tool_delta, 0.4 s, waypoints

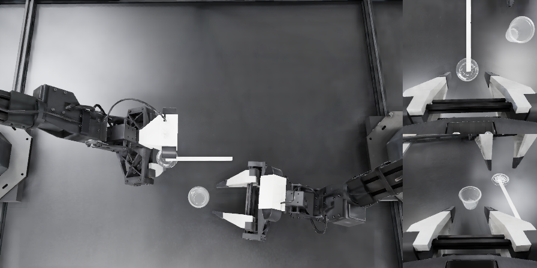R 34 754 83, -93 36 11, 12 0 99, 49. L -97 749 179, 43 90 0, 1 0 -100, 59. Camera 789, -1 96 29, 100 1 0

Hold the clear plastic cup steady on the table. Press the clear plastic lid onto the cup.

R492499543497500501501 L499499526500500500501
